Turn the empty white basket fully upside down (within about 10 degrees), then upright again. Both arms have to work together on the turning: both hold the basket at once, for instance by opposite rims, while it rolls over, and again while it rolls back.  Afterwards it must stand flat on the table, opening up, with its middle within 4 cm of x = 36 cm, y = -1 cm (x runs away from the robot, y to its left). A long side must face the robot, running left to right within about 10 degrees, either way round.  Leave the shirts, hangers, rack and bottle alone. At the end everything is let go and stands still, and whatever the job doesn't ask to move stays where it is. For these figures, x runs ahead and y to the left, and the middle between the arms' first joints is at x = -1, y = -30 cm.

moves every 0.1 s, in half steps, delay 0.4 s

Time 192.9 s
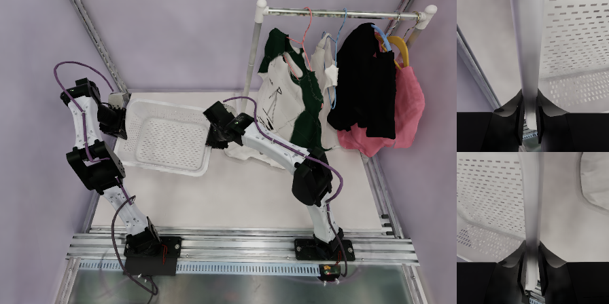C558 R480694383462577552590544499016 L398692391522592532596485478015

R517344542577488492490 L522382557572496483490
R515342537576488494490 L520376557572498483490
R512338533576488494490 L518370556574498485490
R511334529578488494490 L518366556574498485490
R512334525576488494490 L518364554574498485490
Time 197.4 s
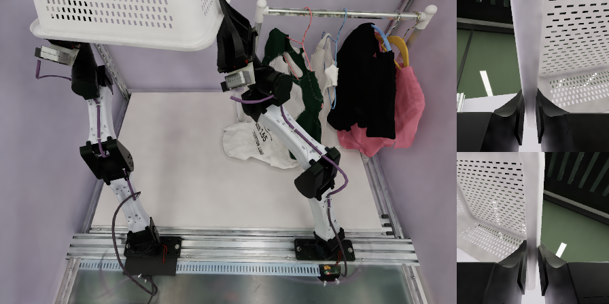C558 R495564375451413494587453485016 L416561394522402496596522481015

R488508510495498495490 L495504517495498495490
R488506508495498495490 L493502513
R489506506496498497490 L494500511
R490506508 L494500511
R491508506 L494500509
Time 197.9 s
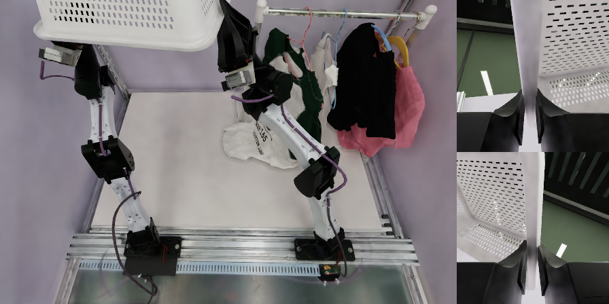C558 R495564376450413494586452484016 L416563396520402495596521480015

R491508506 L494500509
R491506504 L495502507
R491506504 L495502507
R493506505 L497502506
R494506501 L497498504
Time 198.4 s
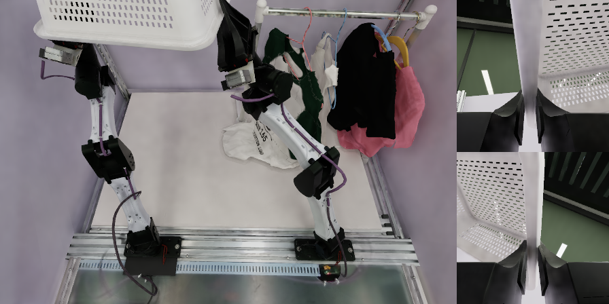C558 R495564376450414494586451484016 L416563396519402496596520480015

R494504501
R494504499 L498496498
R496502499 L498496498
R496502497 L498496498
R496502497 L498496498
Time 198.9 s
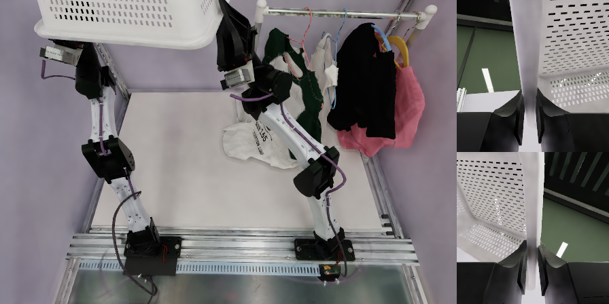C558 R495565377450414495586451485016 L416563397519402497596519480015

R496502497 L498496498
R496502497
R496502499 L498496498
R495506505494498499490 L497502504496498501490
R493508513488496500490 L496506509489498502490
R492516531475494503490 L492516523477496506490
R492520541464492506490 L491522527466494508490
R491526547456490508490 L489528524457492512490
R491528547450490509490 L492532519452492515490
R493528539447490510490 L494536511452492517490
R498524530447492510490 L498538502454496518490
R506522523449494513490 L503542494458498517490
